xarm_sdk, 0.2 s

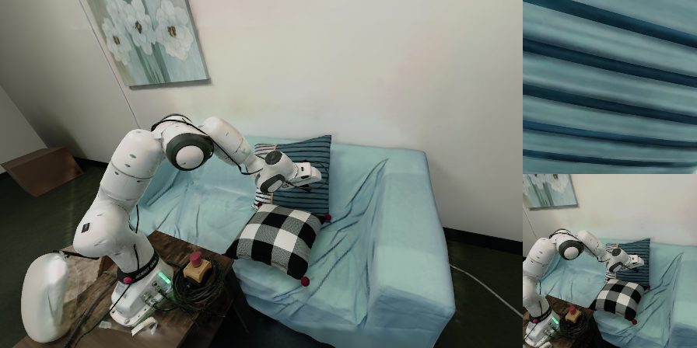R 638 -418 213, 55 -21 -81, 15 -92 35, 0. Camera -188 -682 884, 71 45 -53, 45 -88 -15
arm.set_servo_cartesian([638.1, -417.7, 213.1, 156.7, -28.4, 21.0])
arm.set_gripper_position(0)

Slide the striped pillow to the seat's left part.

arm.set_servo_cartesian([654.3, -420.8, 196.4, 156.7, -28.1, 20.2])
